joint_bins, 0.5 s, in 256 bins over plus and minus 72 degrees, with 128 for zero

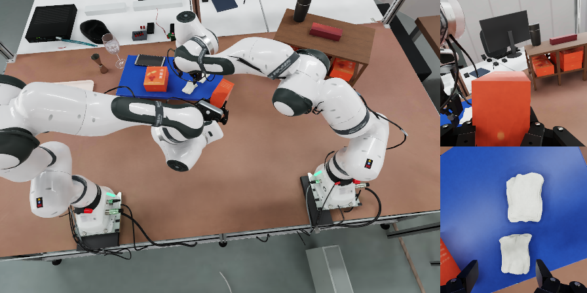R joints -121 -46 165 -67 14 118 80, 507 80 195, 6 10 -99, -57 -81 -12, 75. L joints -83 1 3 -135 106 128 -123, 269 -47 325, 85 -44 -28, -50 -84 -21, 50. Camera -320 -10 1136, 43 -3 -90, -10 -99 -2

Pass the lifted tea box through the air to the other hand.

107 153 128 105 170 96 83 221 128 128 128 128 128 128 128 28
